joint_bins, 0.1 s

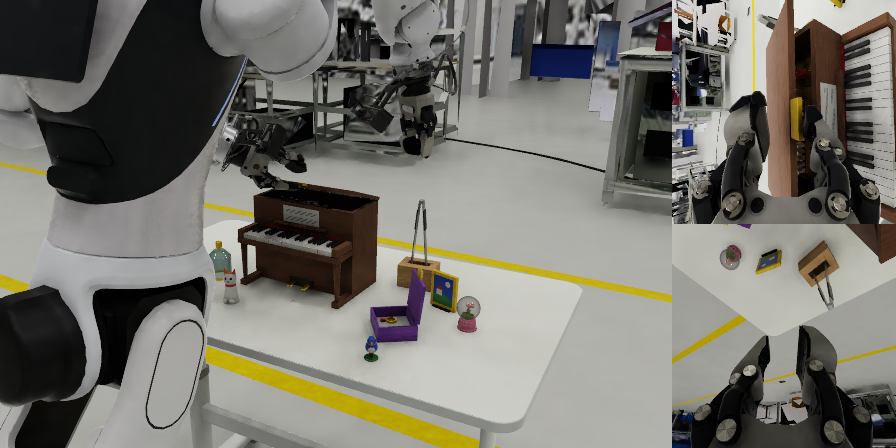R joints 59 -83 -79 -97 -66 -36 -21, 456 -239 319, 13 -10 -99, 57 82 -1, 26. L joints 59 -44 -31 -119 105 -16 -21, 386 4 249, 56 -70 -44, -61 1 -79, 34. Camera -658 -730 565, 81 50 -31, 52 -85 0

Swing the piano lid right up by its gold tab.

128 128 128 128 128 128 128 57 122 126 123 129 112 117 123 68
